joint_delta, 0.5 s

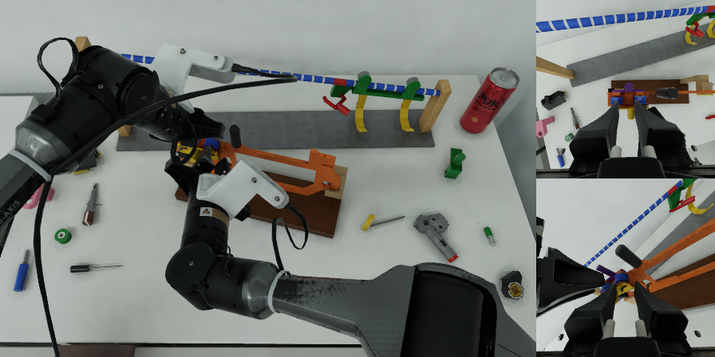R joints 71 118 -82 98 -62 -18, 330 93 181, 94 6 -35, -22 -68 -70, 26. L joints -29 92 -84 4 61 -15, 360 126 218, 41 -10 -90, -27 -96 -1, 22. Camera -4 -7 705, 50 2 -87, 1 -100 -1

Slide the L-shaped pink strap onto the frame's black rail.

R529487503495527495501 L499498489504483492501
